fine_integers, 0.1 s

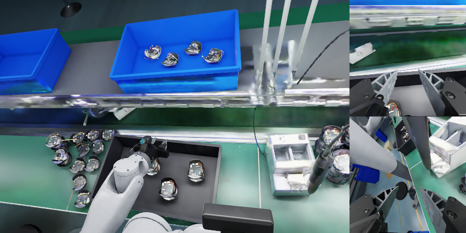R 188 -325 231, -24 70 -67, 77 -28 -58, 46. L 385 304 154, 79 -12 -60, -14 -99 1, 46. Camera 7 0 987, 49 26 -83, 14 -97 -22
18838,-32532,23102,-20182,-11265,-1767,4635,38452,30381,15441,27355,-1857,13743,4588

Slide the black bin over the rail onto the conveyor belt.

18309,-31260,22652,-19738,-10812,-1752,4510,37882,31164,15433,27356,-1857,13762,4486
